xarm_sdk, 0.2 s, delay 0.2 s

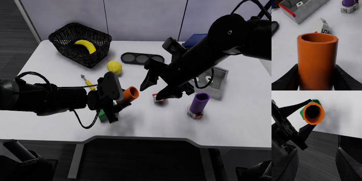R 179 -12 203, 6 58 -81, -5 -81 -58, 51. L 224 72 103, 50 -66 -56, -87 -37 -34, 42. Camera -93 16 536, 63 4 -77, 5 -100 -1
right.set_servo_cartesian([178.6, -11.9, 203.1, -144.2, -1.4, -4.3])
right.set_gripper_position(435)
left.set_servo_cartesian([223.7, 71.8, 102.8, -149.0, -49.1, -91.6])
left.set_gripper_position(358)

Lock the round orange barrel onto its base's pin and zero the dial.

right.set_servo_cartesian([175.5, 0.9, 193.9, -142.6, -2.4, -3.3])
right.set_gripper_position(440)
left.set_servo_cartesian([216.2, 63.2, 112.3, -147.6, -51.6, -94.5])
left.set_gripper_position(0)
